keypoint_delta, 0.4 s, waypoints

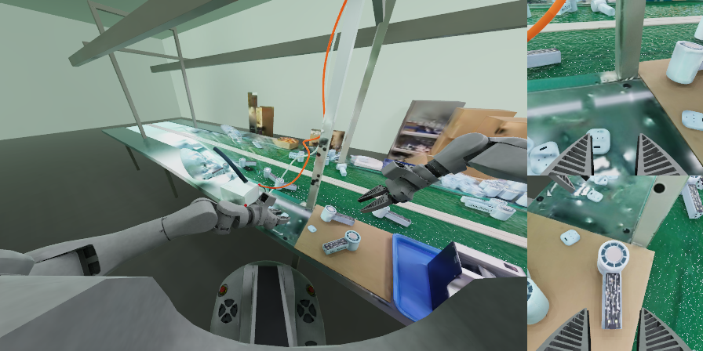R 428 423 483, -47 84 27, 30 -14 95, 50. L 97 514 507, 64 55 55, 65 0 -76, 45. Base. Camera 557, 0 50 87, 100 -1 0

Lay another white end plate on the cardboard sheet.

R500500500499501496501499504 L491510514499501505488501508 B500500500
